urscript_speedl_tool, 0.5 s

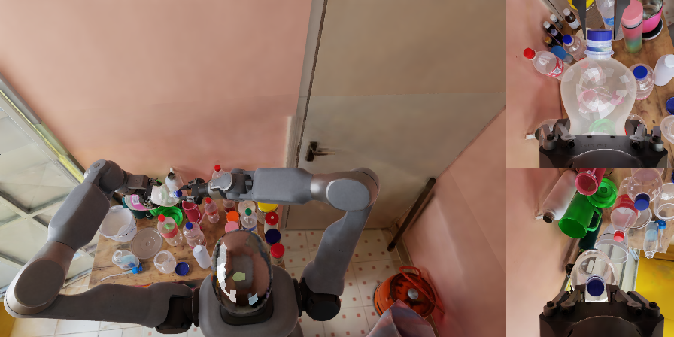R -291 952 533, -79 57 23, -8 28 -96, 29. L -388 1025 561, 27 93 26, -7 29 -96, 75. Camera 1407, -2 83 56, 100 2 0

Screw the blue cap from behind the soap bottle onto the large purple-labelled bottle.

speedl(in_tool([-0.001, 0.000, 0.005, 0.00, 0.00, 0.00]), a=5) # right
rq_move(224) # right
speedl(in_tool([-0.002, -0.001, 0.000, 0.00, 0.00, 0.00]), a=5) # left
rq_move(127) # left
